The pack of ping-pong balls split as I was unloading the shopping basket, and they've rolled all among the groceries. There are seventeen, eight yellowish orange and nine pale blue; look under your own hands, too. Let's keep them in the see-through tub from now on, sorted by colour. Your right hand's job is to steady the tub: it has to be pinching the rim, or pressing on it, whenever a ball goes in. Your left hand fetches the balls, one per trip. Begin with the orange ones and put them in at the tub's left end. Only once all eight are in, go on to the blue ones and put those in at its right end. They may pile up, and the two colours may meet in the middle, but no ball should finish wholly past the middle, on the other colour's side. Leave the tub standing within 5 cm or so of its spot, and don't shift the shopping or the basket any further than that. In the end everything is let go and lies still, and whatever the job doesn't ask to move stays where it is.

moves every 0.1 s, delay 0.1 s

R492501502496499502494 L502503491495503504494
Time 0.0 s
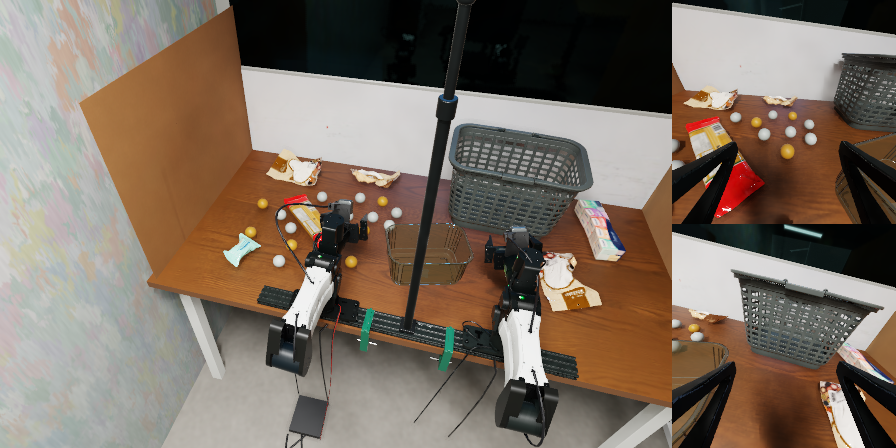C542 R624706462518504598596477483099 L512710493531512594595489470098

R485502503492499503494 L504506483489505509494
R489498502494501503488 L504492486496505506488
R502485499500505501488 L504475494505504502488
R509483498503507501488 L502480498506502501488
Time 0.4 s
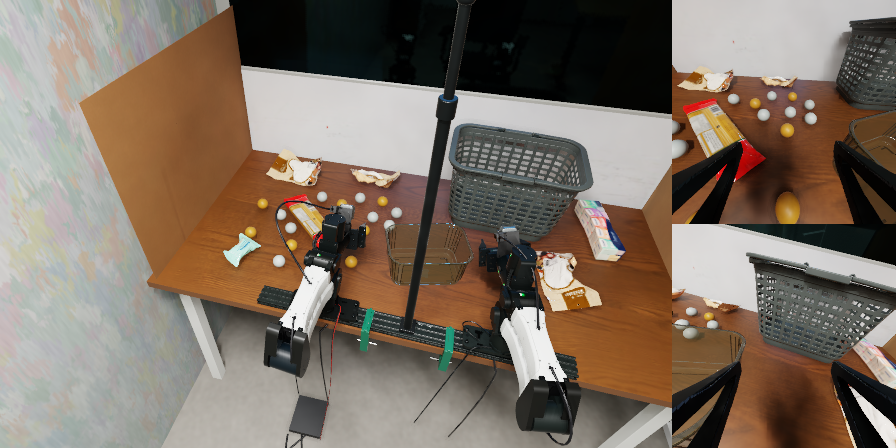C542 R618710463512514598597478491086 L512716489532528591595491469086

R507486499503505501488 L502485498505502501488
R505487499503503501488 L502485499505502501488
R503487499503502501488 L502485499505502500488
R502488499503502501488 L502487499504501500491
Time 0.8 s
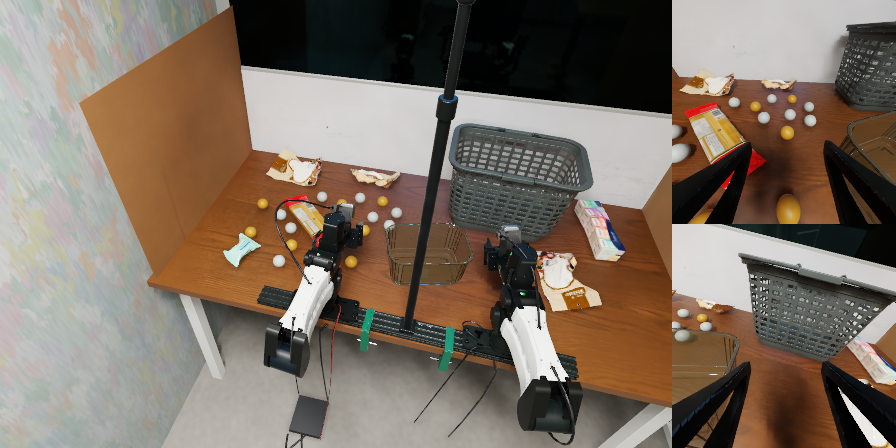C542 R620709463516514598597478488067 L512715489533526591594492468067

R502492500502502501488 L501491499503501500495
R501497500501501500488 L500495500
R500498500500500500488 L499497500
R499498500501499500489
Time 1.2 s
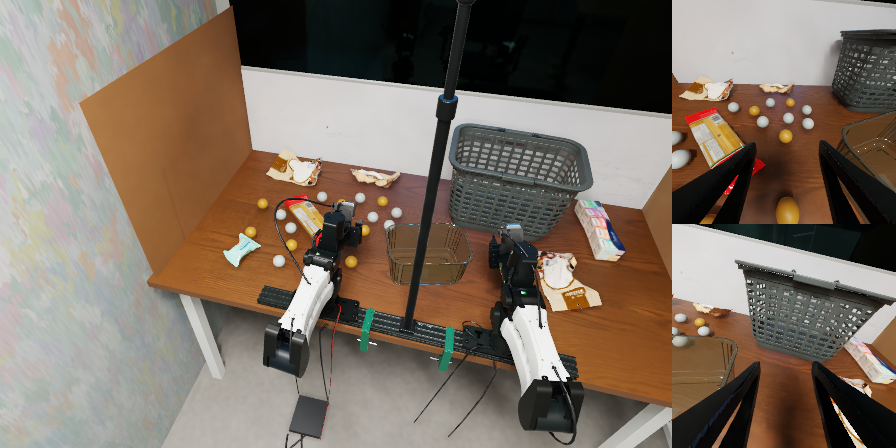C542 R620707463518513598597479485048 L513712488534524591594494466060

R499498500501499500494
hold
hold
hold
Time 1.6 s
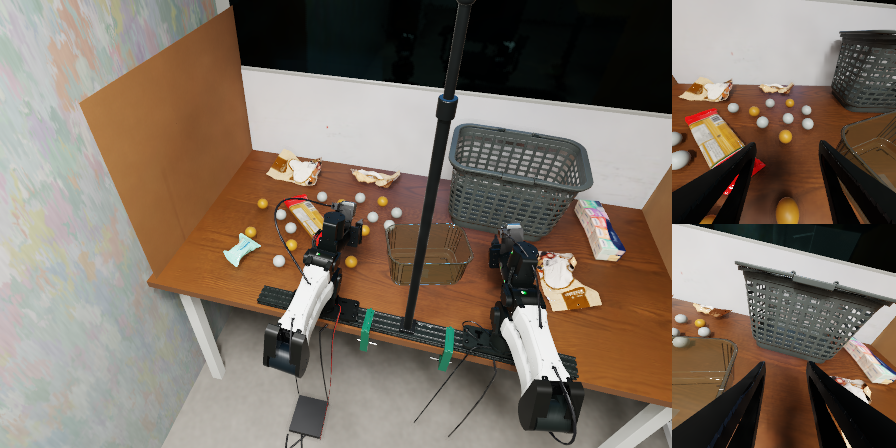C542 R620707463518512598597479485040 L513712488534524591594494466060

R492500502496499502500 L504506509496502503500
R485501503492498503500 L508513518491504507500
R486501503487499505500 L509524520483506513500
R493504501485502506500 L508528516479508516500
R496502501485503506500 L508519513481510516500
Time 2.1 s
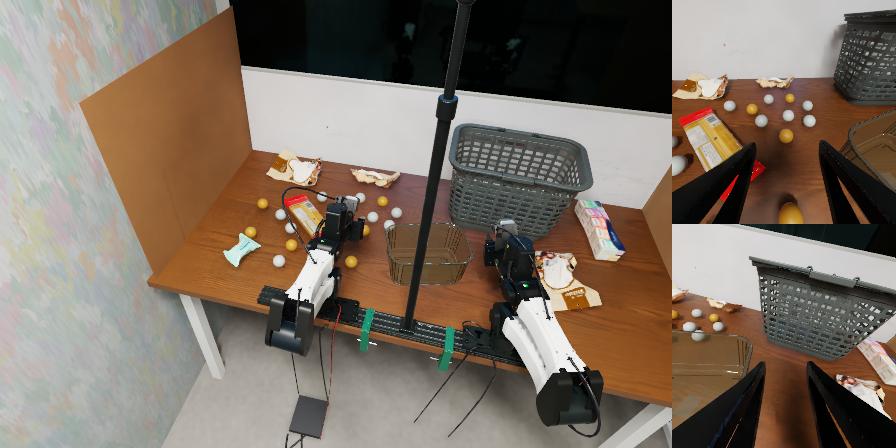C542 R615707464511522597598481493040 L515715494535535587593497464060

R495502501485503507500 L508513513483511516500
R494501501485502507500 L508516512482512517500
R494502501486502507500 L507517512482511517500
R493501501486501507500 L506517511483511517500
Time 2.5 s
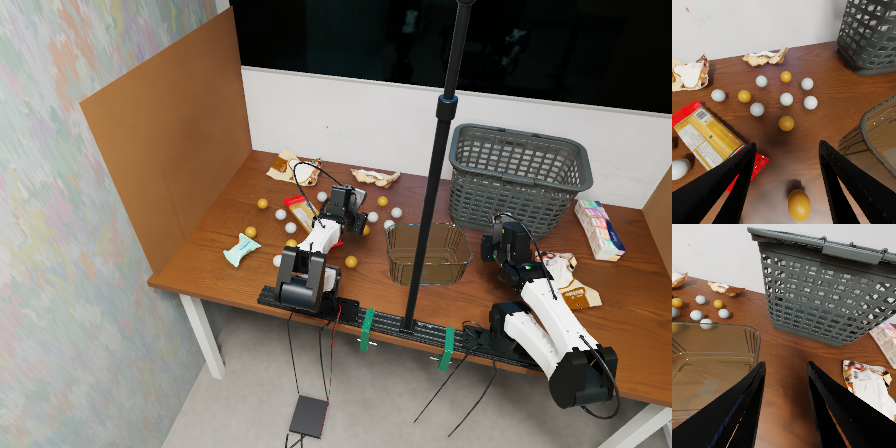C542 R612707464509541591599486496040 L517719498535559573589504454060

R491502501485500507500 L506517511483511516500
R489502502485499507500 L506517511483511516500
R487502502485498508500 L505517511483511517500
R486504502485497508500 L505519510483511517500
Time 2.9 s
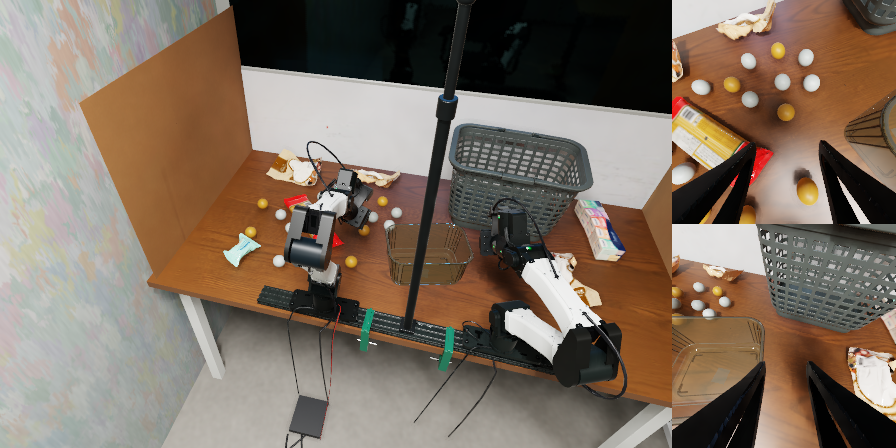C542 R611707464508554583599491496040 L518723502531576557584507445060

R486504502485497509500 L505520510483511518500
R487506502485497509500 L503521510483510518500
R488507502485497509500 L502522509483510518500
R491508503485497509500 L502523509483510518500
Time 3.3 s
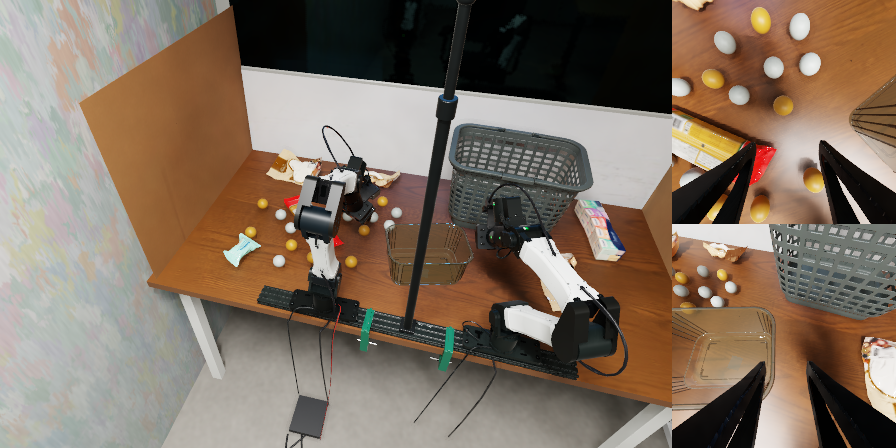C542 R606709465501570571600498500040 L520727506521591535574508434060

R492509503485498509500 L502524509483510518500
R493506501490498507500 L500519506488508514500
R494506500491498506500 L499519504492506510500
R496505500492498505500 L499518502493504508500
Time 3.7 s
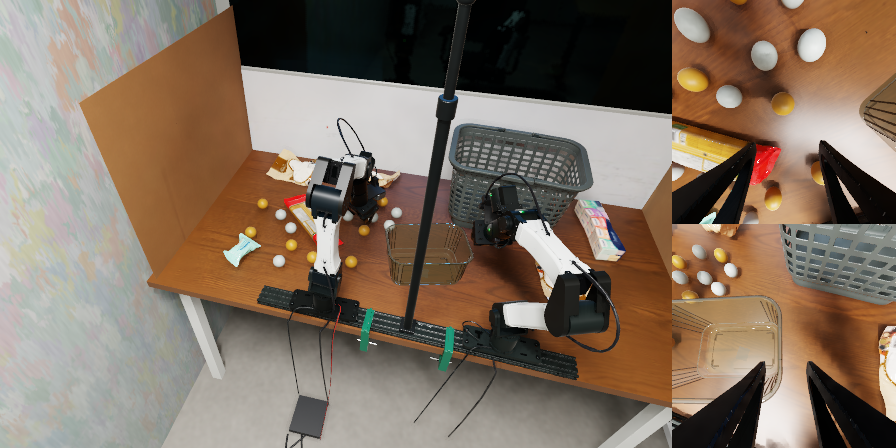C542 R605712466495580559600505501040 L521732509510598519567507426060

R496506502492498505500 L500520501493503508500
R496506500493498504500 L500520498493503507500
R497506499495498503500 L499519497494502506500
R498505500496499502500 L499518497495501505500
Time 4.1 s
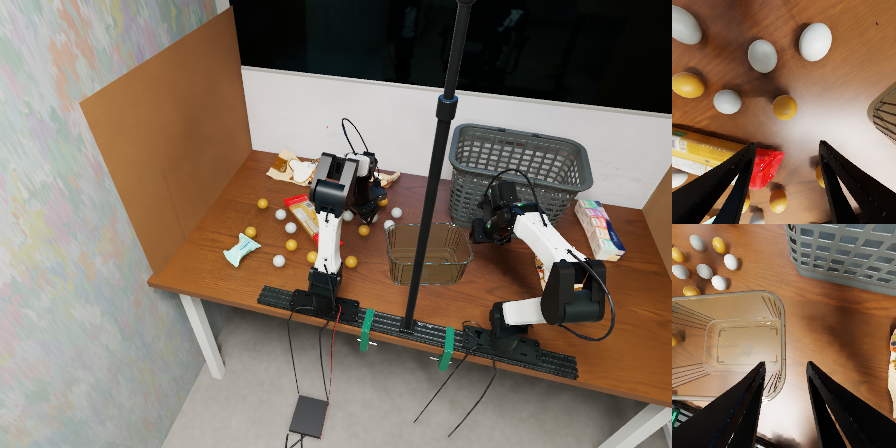C542 R604713467491584554600509501040 L522734511507599516565507424060

R498506500496499502500 L499518498495501504500
R499506501496499502500 L500519498496501504500
R499504500497499501500 L500516498497501503500
R499502499 L499514496497501503500
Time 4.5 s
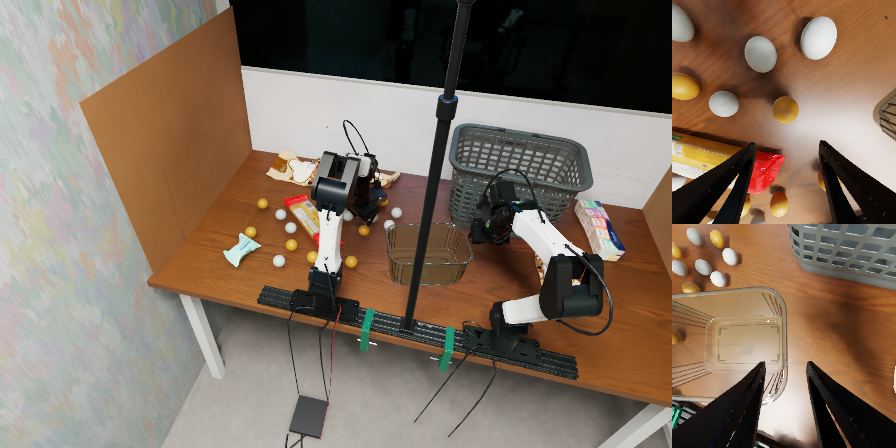C542 R603715468490586551599511501040 L522737512506599514564507424060

L499513494496501503500
L498513494496501504500
L498513494496501504500
L498513494496500504500
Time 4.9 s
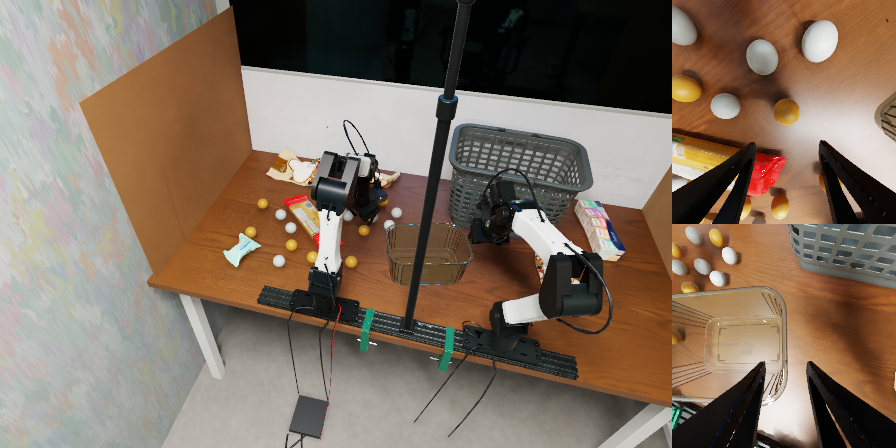C542 R603715468490586551599511501040 L522737513506599515564508424060

L498511494496500503500
L498507495497500502500
L498505496
L499503496
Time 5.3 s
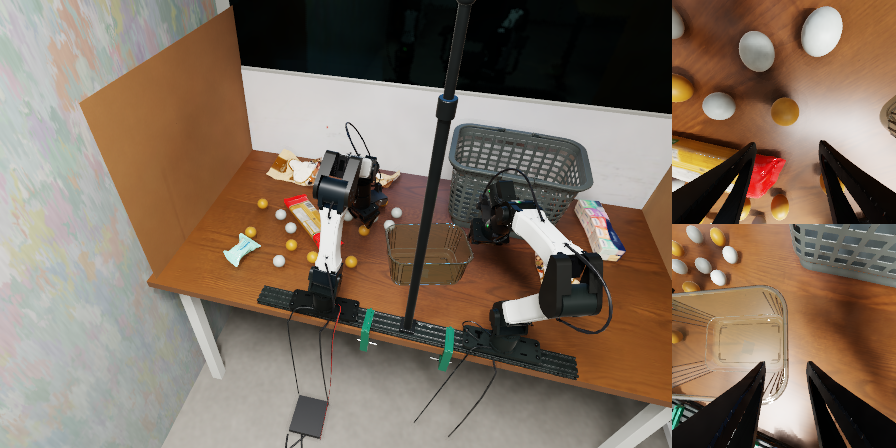C542 R603715468489586550599512501040 L522739512504599513563507423060

L499502496
L499502497
L499502498
L499502498
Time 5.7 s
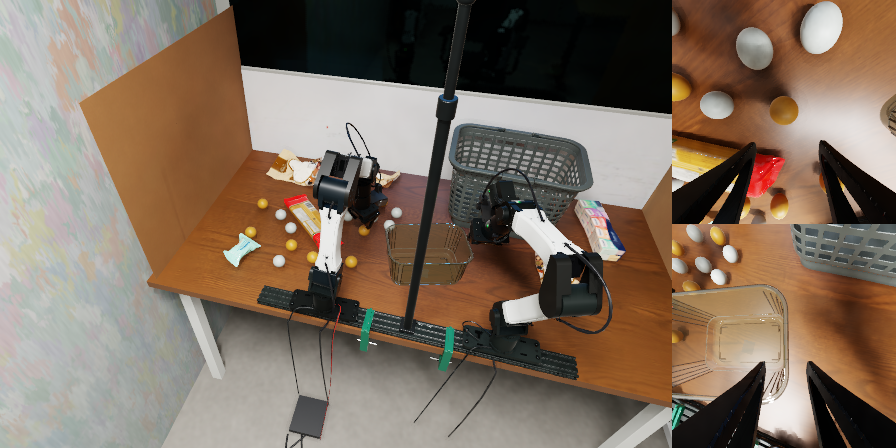C542 R603715468489586550599512502040 L522740512503599512563507423060

L499502498
hold
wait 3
R499510506 L503508506
R498518511 L505516511
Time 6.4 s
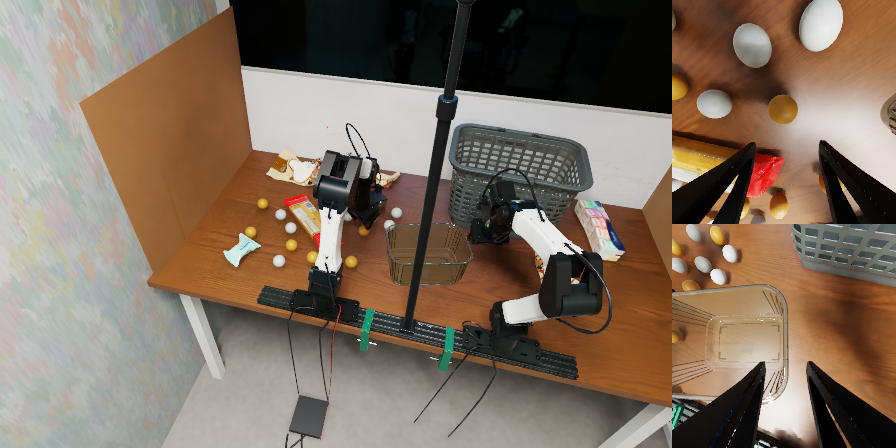C542 R603715468489586550599512502040 L522740511503599511563507423060

R499518509 L505514511
R499525503 L505512511
R498527503 L506510513503500499500
R498525501 L505509511
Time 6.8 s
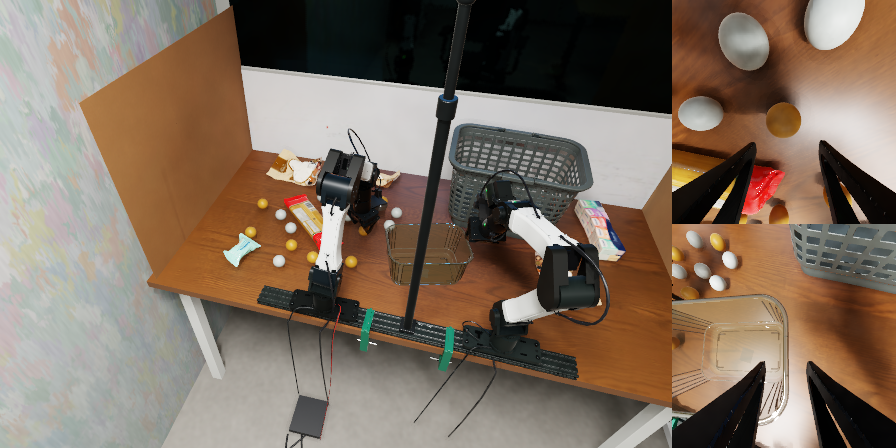C542 R603718473489585552599512502040 L523746513503600510563506423060

R498524499497500500500 L504509508
R498521500 L504507507
R498521499 L504508506
R498519497497500500500 L503506504
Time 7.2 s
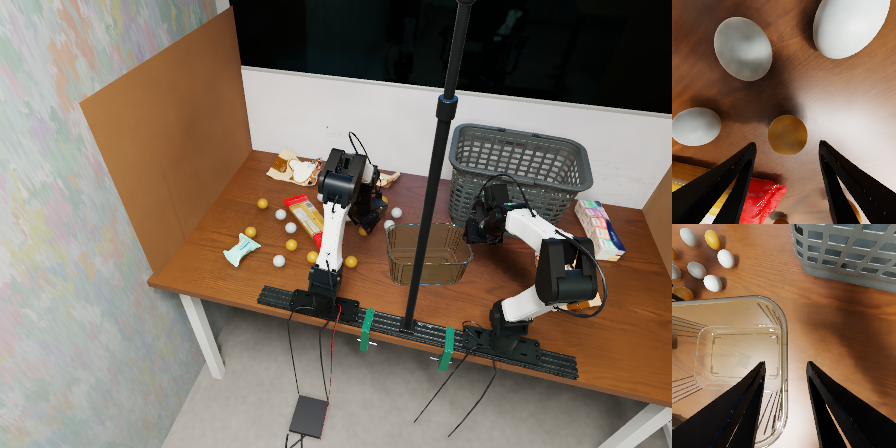C542 R603721475489585552599512502040 L523750515503599510563506423060

R498518497497500500500 L503506503
R498518498 L503507504
R498520498 L503508504
R498519497 L502507503
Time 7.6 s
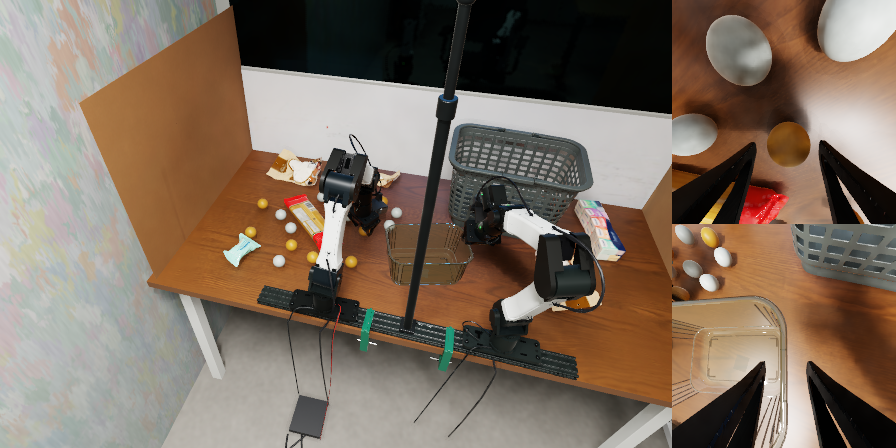C542 R602724477489585552599512502040 L524752516503599511563506423060

R499516495 L502504502
R499513494 L502501502
R498512494 L502500503
R498512494 L502500503
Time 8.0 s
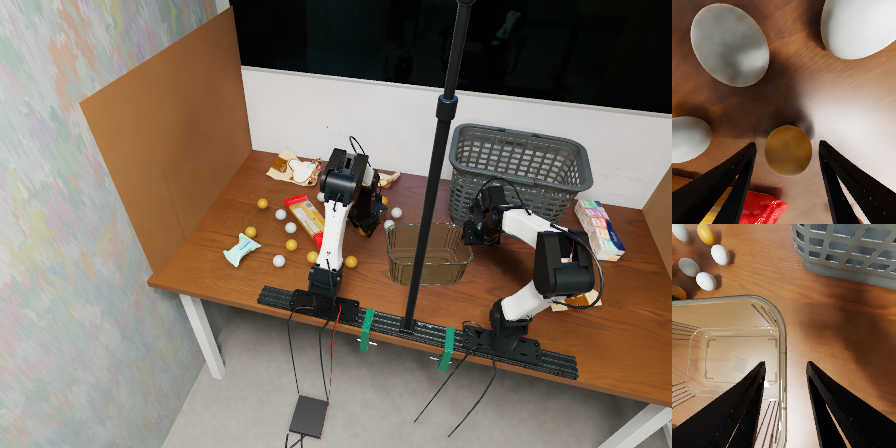C542 R602725477489585551599512502040 L524754516503599510563506422060

R499512494498500500494 L502500503501500499494
R499510494498500500494 L502500502501500499494
R498506497499500500488 L502500501501500500488
R498503499500500500488 L501500500500500500488
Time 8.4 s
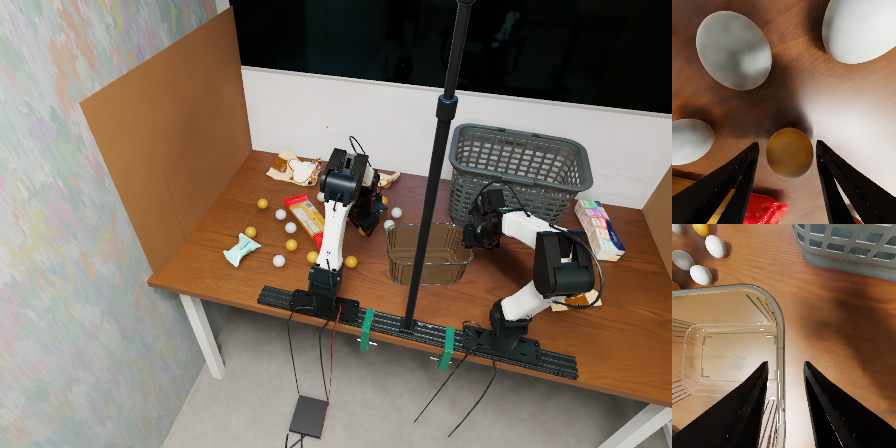C542 R602728476489586550599512502033 L524754516503599511563507422053

R499501500500500500488 L500500500500499500488
R500501499499501500488 L499500500500499500488
R500500500500501500489 L499500500500499500488
R500500500500500500491 L499500500500500500488
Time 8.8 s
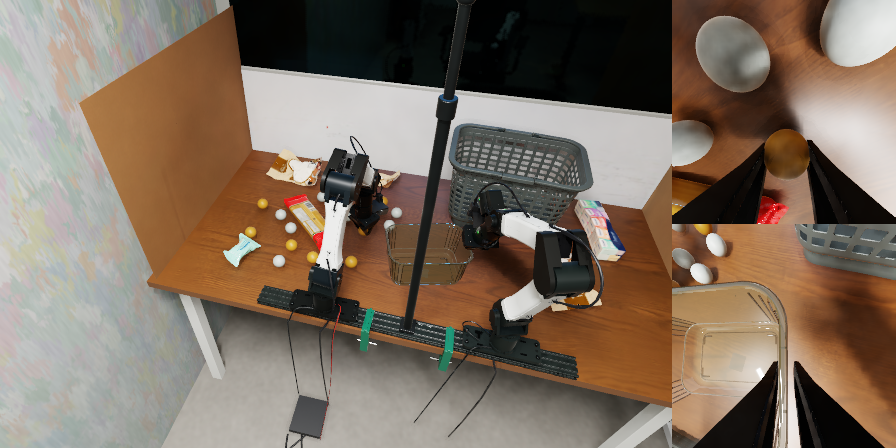C542 R602729476489586550599512502014 L525754516503599511563507423035

R501500500500500500493 L499500500500500500488
R502500500500500500495 L500500500500500500494
R502500500500500500495 L499500500500500500494
R501502500500500500495 L502486497500500500494
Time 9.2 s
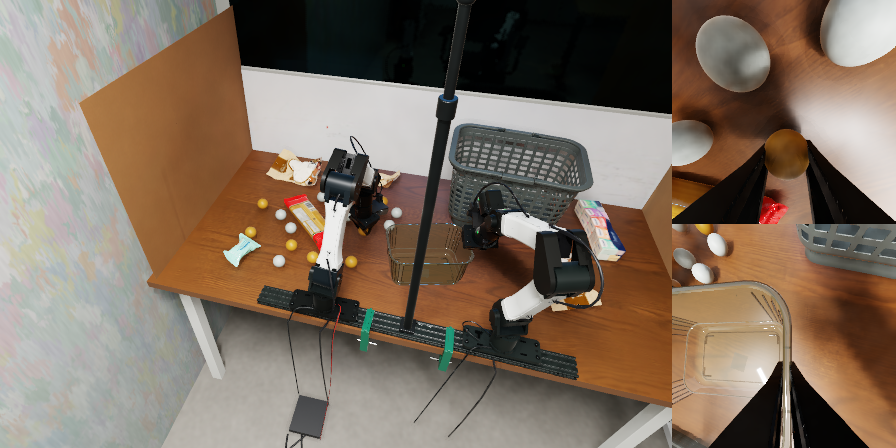C542 R601729476488586550599512503007 L525754516503599511563507423033

R500503500500500500504 L504471494500500500504
R500504499 L506466495
R501504499 L512454502506501498500
R501504499 L516444504508502498500
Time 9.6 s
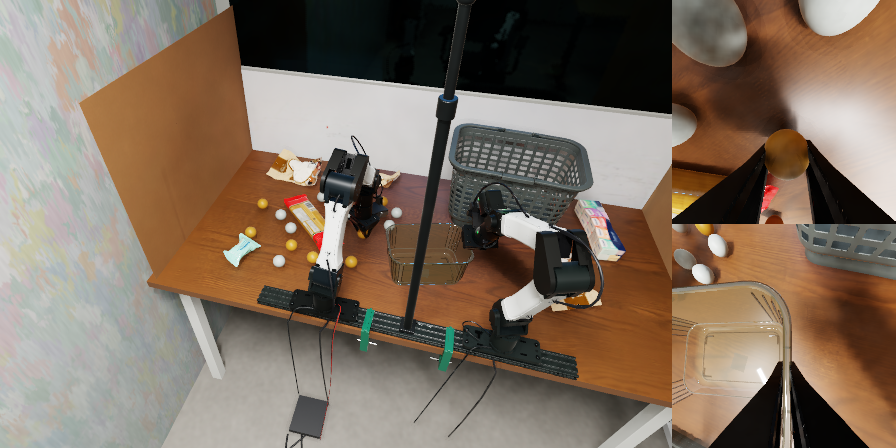C542 R601729476488586550599512503007 L524751511501600504563503422033

R501504499 L516440501508503499500
R501504498 L514452504508502499500
R501504498 L514454501507505501500
R501504498 L515454495505507504500
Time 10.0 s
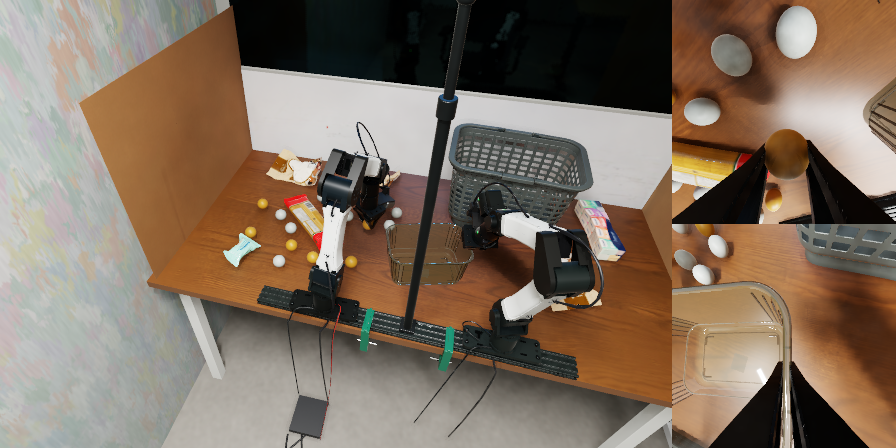C542 R601729476488586550599512503007 L527739509499600506560505420033

R500504498 L518448492506510505500
R500504498 L516456499509507502500
R500504498 L516459496509507503500
R501504498 L517461488506509505500
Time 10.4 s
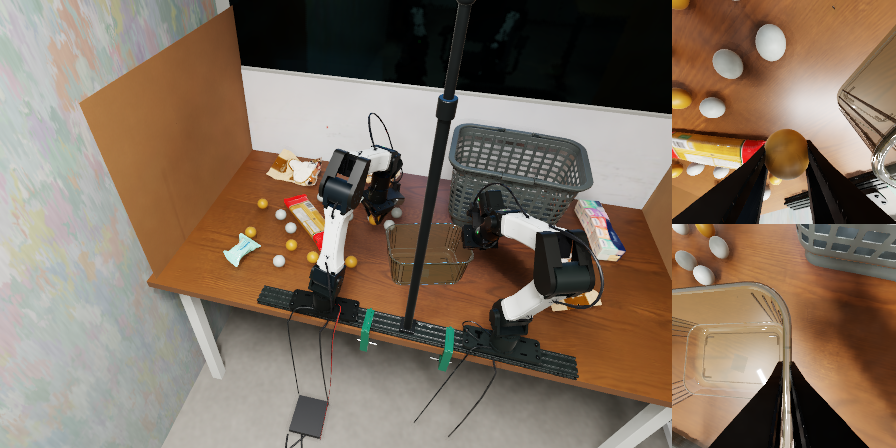C542 R601729476488585551599512503007 L532729504493600506552508415033

R501504498 L518463488506508504500
R500504498 L521464487507509504500
R500504498 L521465483507509505500
R500504498 L517471488506507503500
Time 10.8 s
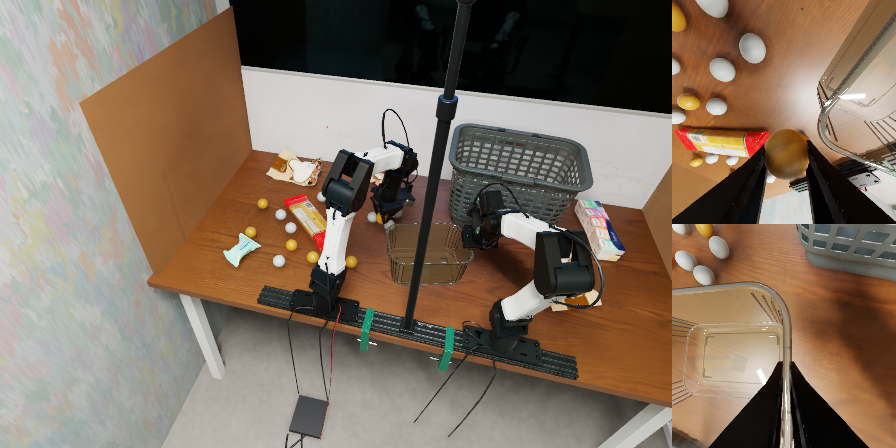C542 R601729476488585551599512503007 L537722497485599506541512409033

R501504498 L519474487506506502500
R501504498 L520476482505507504500
R500504498 L525480476505509506500
R500504498 L528487474504510506500
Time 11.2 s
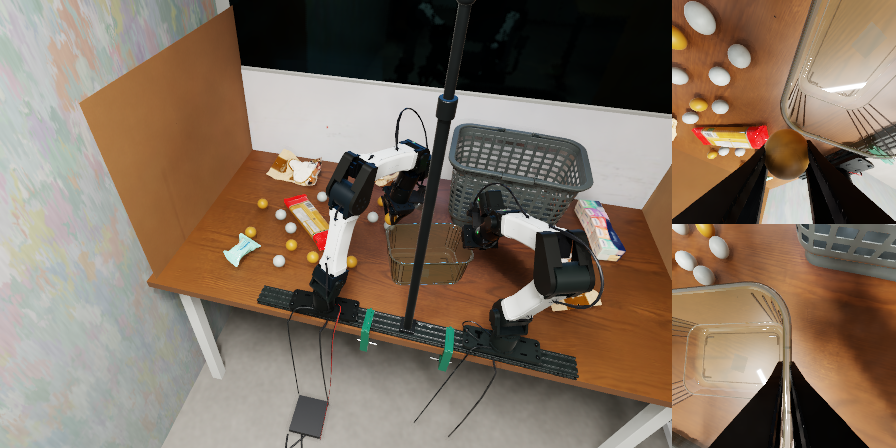C542 R601729476488585551599512503007 L542717491480598509532515406033

R500504498 L524501477504509507500
R500504498 L521511479503508507500
R501504498 L514521486503508508500
R501504498 L506530491502508509500
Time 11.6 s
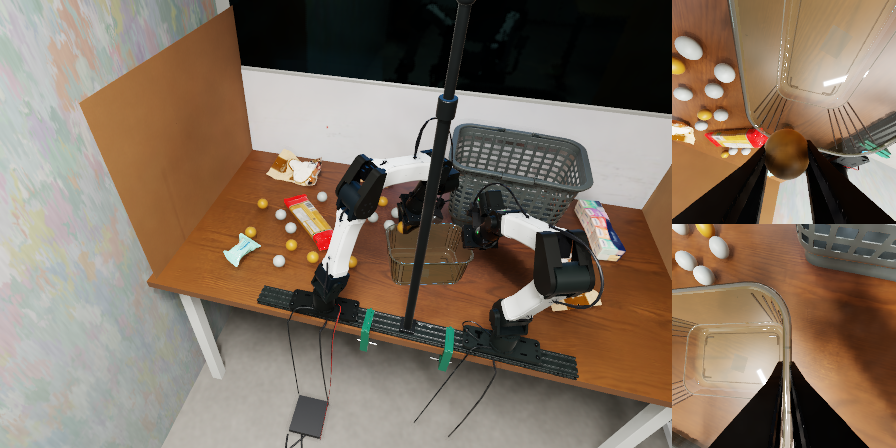C542 R601729476488585551599512503007 L551718480474595514516519403033

R500504498 L499537497502508509500
R500504498 L495538500501508509500
R500504498 L493537502501508507500
R500504498 L494535503500507506500
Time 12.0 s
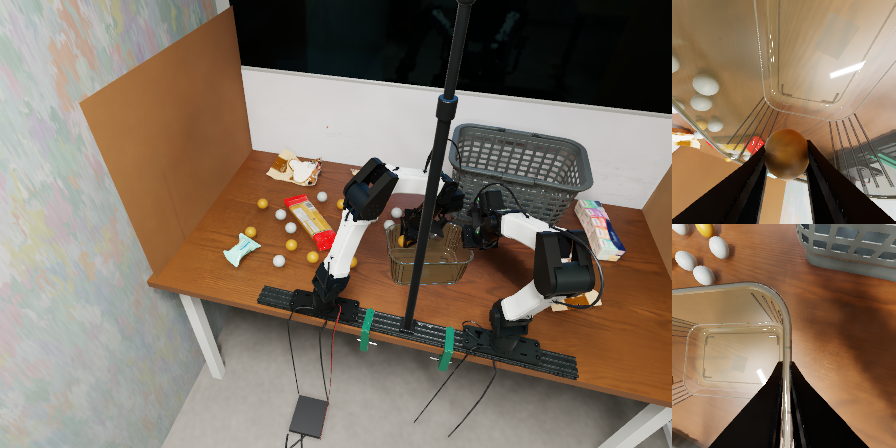C542 R601729476488585551599512503007 L552731479467593517509521403033

R501504498 L495522502500506504500
R501504498 L495519502500505503500
R500504498 L496517503501504502500
R500504498 L496515503500503502500
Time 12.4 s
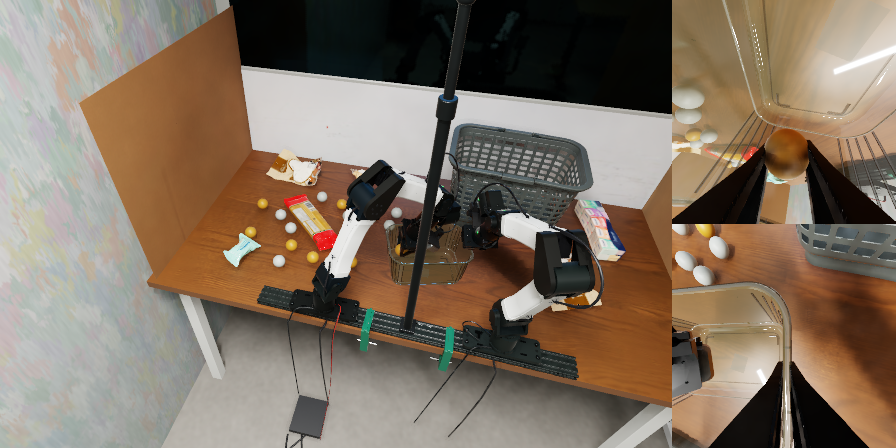C542 R601729476488585551599512503007 L550740479466592518505521402033

R500504498 L495514503500503502500
R500504497 L496512503500503502500
R500504498 L496511502500503502500
R501504498 L497508503
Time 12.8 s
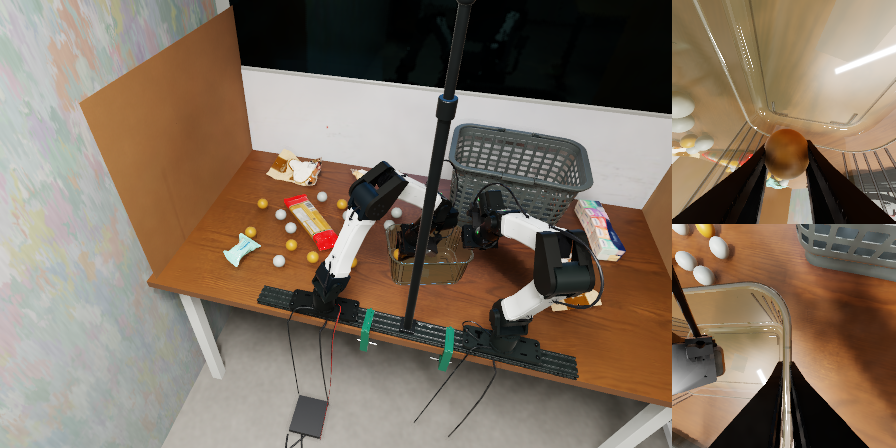C542 R601729476488585551599512503007 L550745479465592519503521402033

R501504498 L497507503
R500504498 L497507504
R500504497 L496508504
R500504498 L495508504
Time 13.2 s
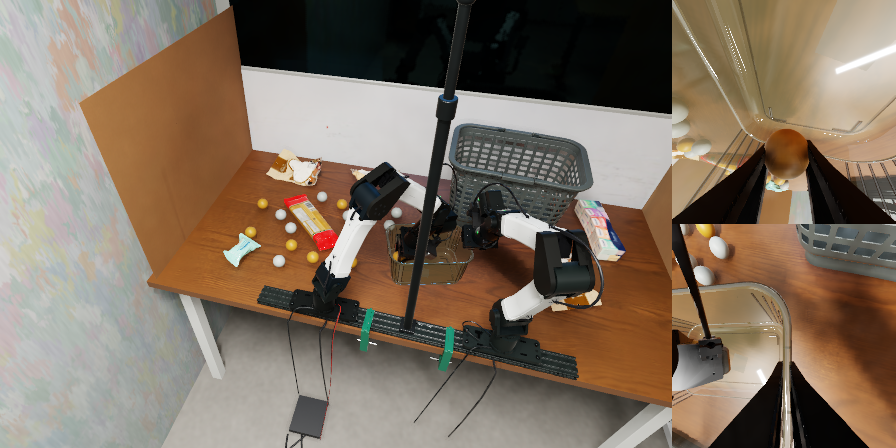C542 R601729476488585551599512503007 L550748479466592519502521402033

R501504498 L496505504
R501504498 L496502504
R500504497 L497500504
R500504497 L497500504
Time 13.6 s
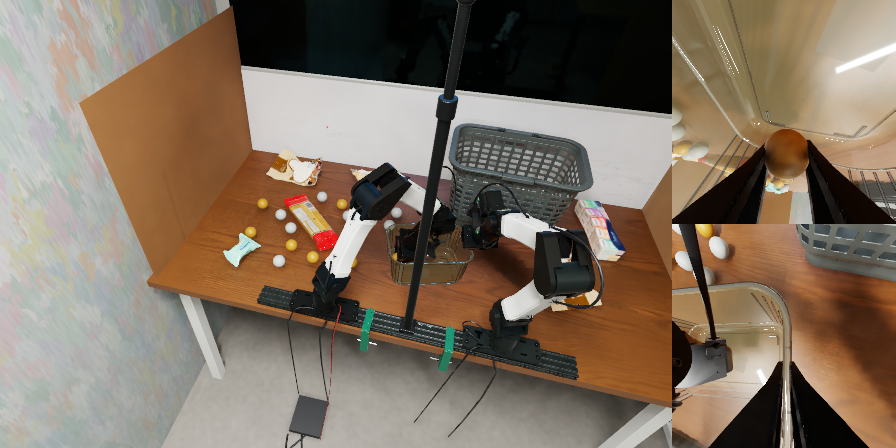C542 R601729476488585551599512503007 L549750479465592519502521402033

R500504498 L497500504500501501514
R501504498 L498500504500501501514
R501504497 L498500504500501501509
R500504497 L499500502
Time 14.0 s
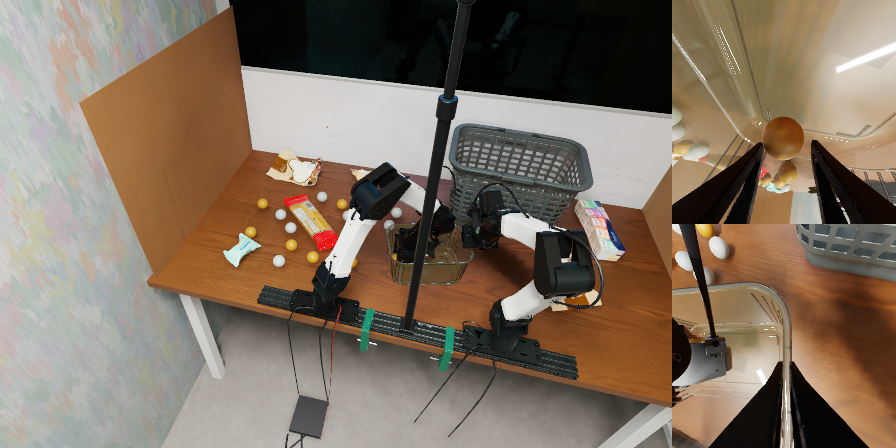C542 R601729476488585551599512503007 L549750479465592519502521402046

R500504497
R500504498
R501504498
R501503498
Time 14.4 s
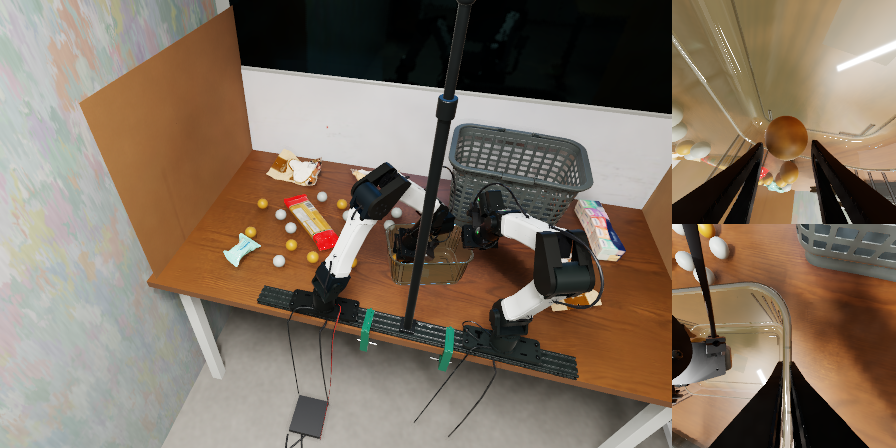C542 R601729476488585551599512503007 L548750480464591519501521402046

R500504497
R500504498
R500504498
R500504498
R500504498
R501504498
R501504498
R500503498 L504484498
R500503498 L506468496
R500504498 L509449498501497496500
R500503498 L510436501503495491500
R500503498 L509428503505489484514
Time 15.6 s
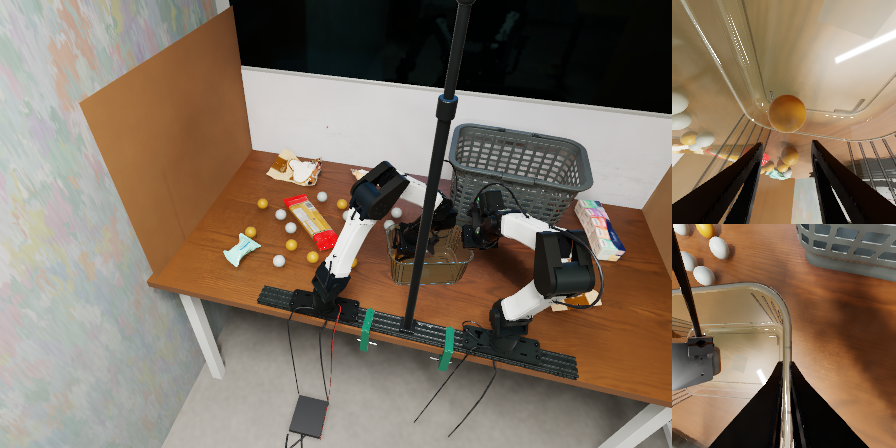C542 R601729476488585551599512503007 L547741479459590516500518402046

R500503498 L507427503505485480514
R500503498 L492440501503482480506
R500503498 L481452499502482480500
R500503498 L473472495501483483500
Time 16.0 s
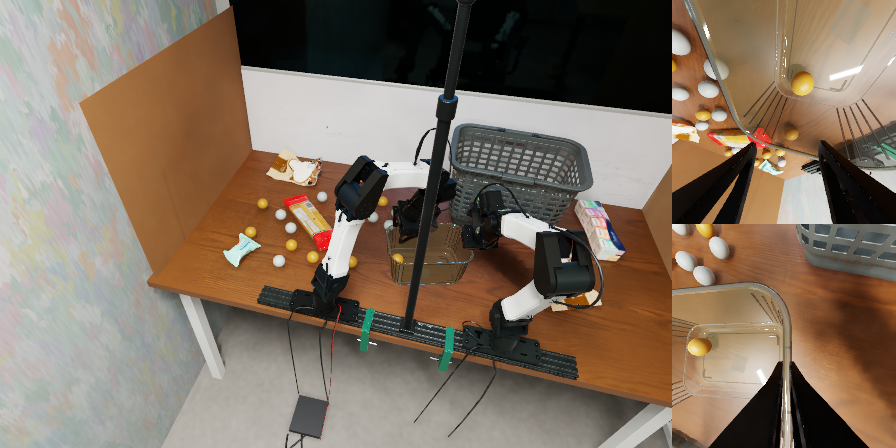C542 R601729476488585551599512503007 L546721481472594516516521404060

R500503498 L467489491500485485500
R501503498 L465505488498487487500
R501503498 L467511489498487487500
R500503498 L468513489498488487500
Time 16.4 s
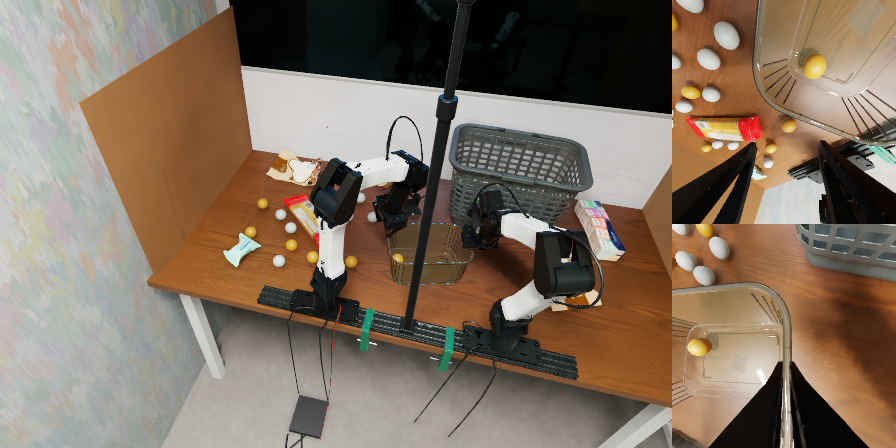C542 R601729476488585551599512503007 L536717481481597515533520408060

R500503498 L470514490499489487500
R500503498 L471516490499490487500
R500503498 L473518490499491488500
R500503498 L476520490499493488500
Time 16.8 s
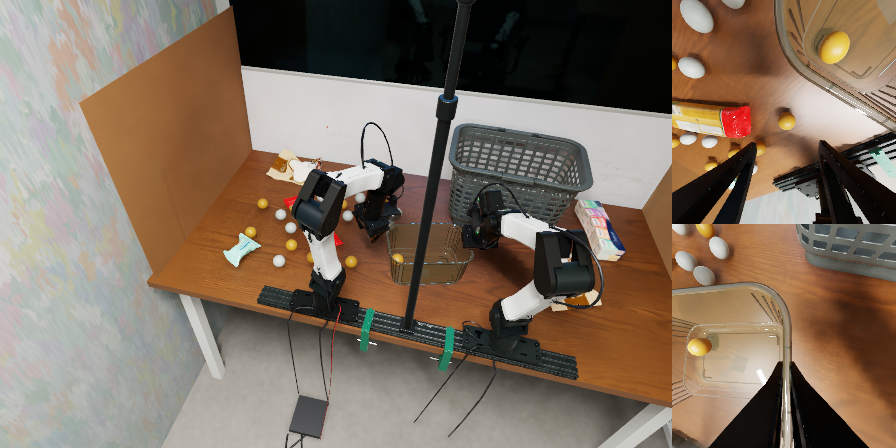C542 R601729476488585551599512503007 L522724480491599513551516416060

R501503498 L479520490499494489500
R501503498 L488512491498498492500
R500503498 L492511492499500493500
R500503498 L493512494500501494500
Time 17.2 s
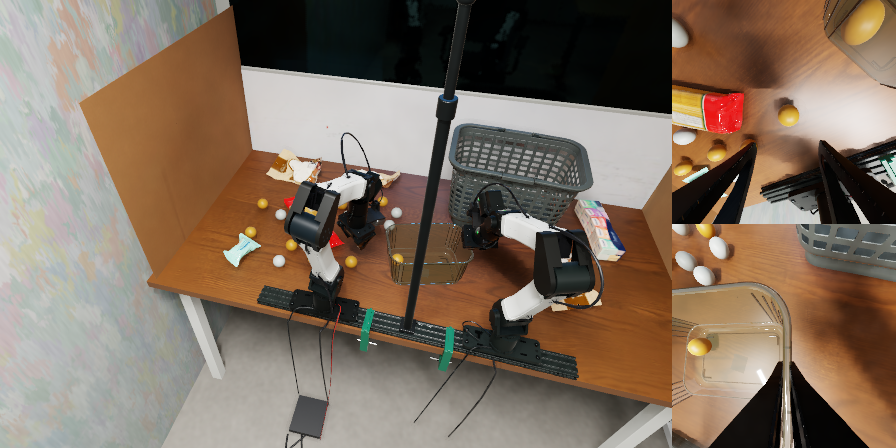C542 R601729476488585551599512503007 L515730479498599512560511421060

R500503498 L493511493499501495500
R500503498 L496509494500501496500
R500503498 L498508496500502495500
R500503498 L498508495500502496500
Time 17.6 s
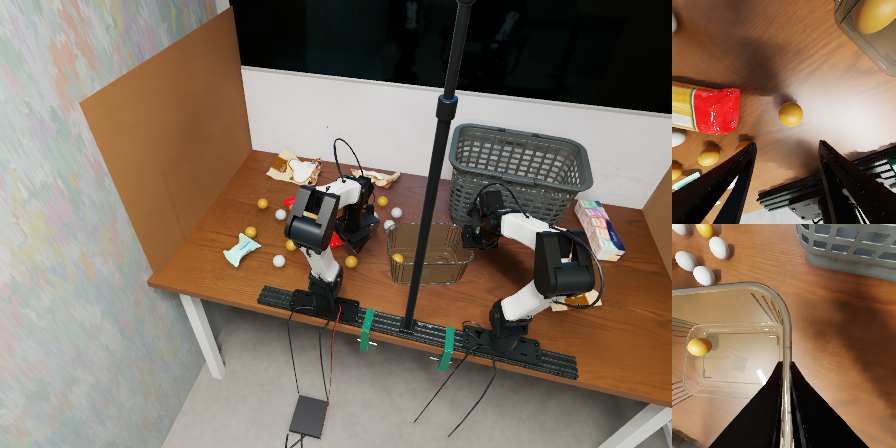C542 R601729476488585551599512503007 L511734478500599512562509422060

R500503498 L500506496500502496500
R501503498 L502506496500502497500
R501503498 L502506496501502497500
R500503498 L501507496500501497500
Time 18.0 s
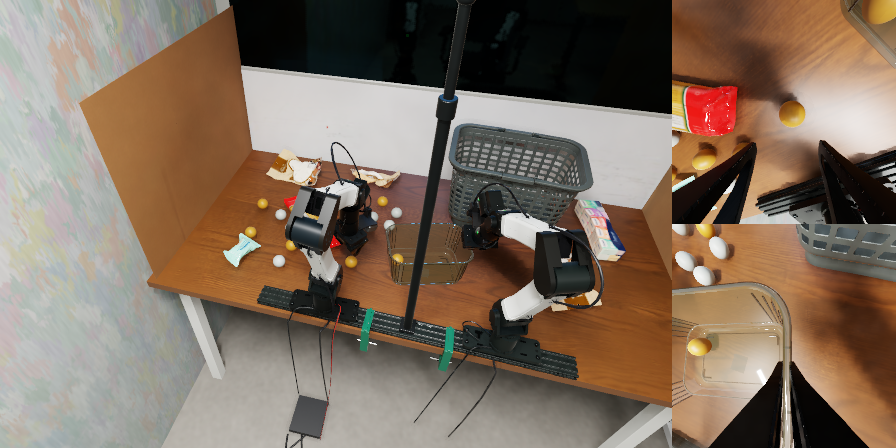C542 R601729476488585551599512503007 L510737478501599511561509422060

R500503498 L501507496500501497500
R500503498 L502504497500501497500
R500503498 L503502496500502497500
R500503498 L504501496500502497500
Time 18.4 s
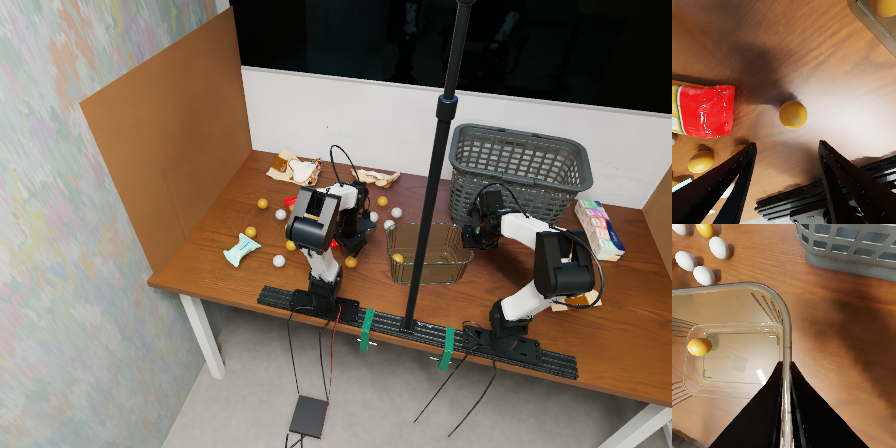C542 R601729476488585551599512503007 L509739478501599512562509422060

R500503498 L504501496500501497500
R500503498 L504500497500501497500
R500503498 L504500497500501497500
R500503498 L504499498500501497500
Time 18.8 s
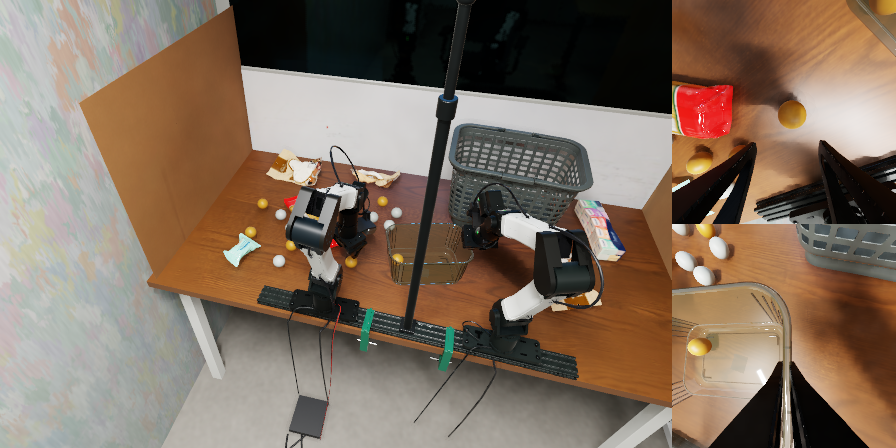C542 R601729476488585551599512503007 L509739477501599511561508421060

R501503498 L503499498
R501503498
R500503498
R500503498
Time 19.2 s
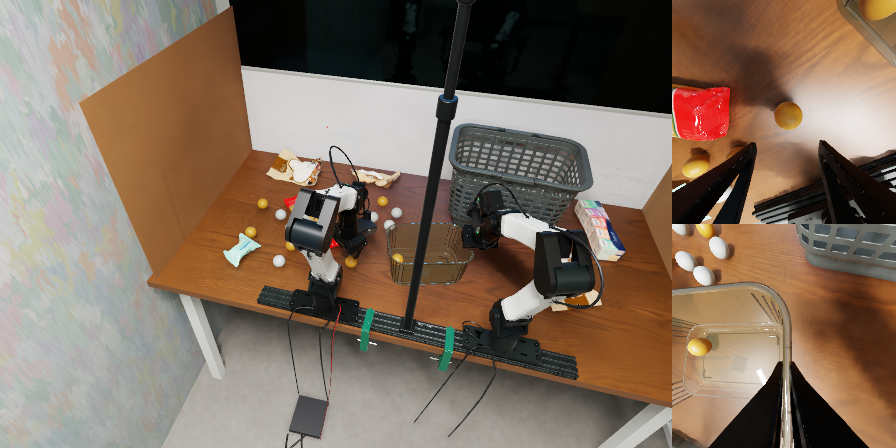C542 R601729476488585551599512503007 L510739477503599511561507421060

R500503498
R500503498
R500503498 L501510502
R500503498 L503520504
R500503498 L501518501
R501503498 L500520498497500502500
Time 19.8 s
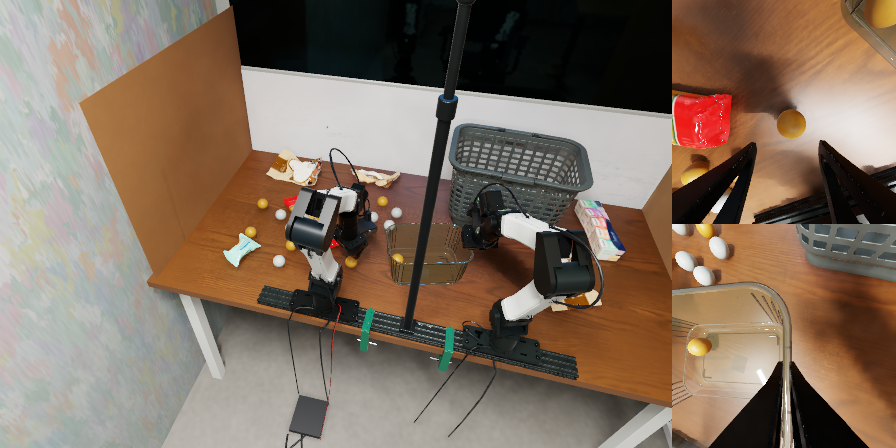C542 R601729476488585551599512503007 L511742479505599514561508421060

R501503498 L501519500
R500503498 L500517499
R500503498 L500515497497499502500
R500503498 L500513499
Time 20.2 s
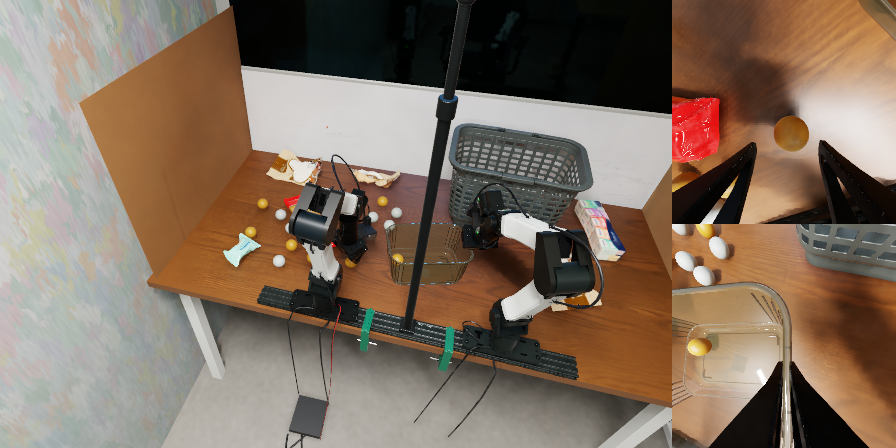C542 R601729476488585551599512503007 L511747479505599513561508421060

R500503498 L500513499
R500503498 L500511498
R500503498 L500510498
R501503498 L500510498
